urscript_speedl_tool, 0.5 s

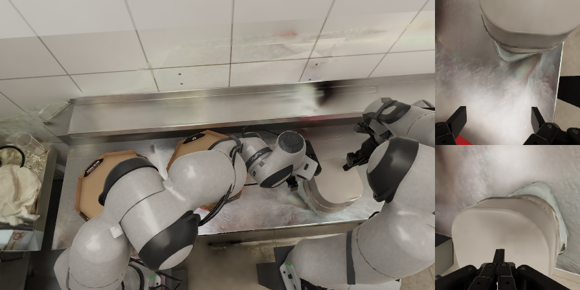R 503 982 355, -37 91 -21, 91 39 10, 1. L 263 985 321, 20 98 4, 23 -1 -97, 83. Camera 1213, -1 91 42, 100 1 0

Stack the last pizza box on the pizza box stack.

speedl(in_tool([0.030, -0.120, 0.037, 0.00, 0.01, 0.02]), a=5) # right
rq_move(255) # right
speedl(in_tool([-0.123, -0.070, -0.020, 0.02, -0.05, -0.13]), a=5) # left
rq_move(20) # left
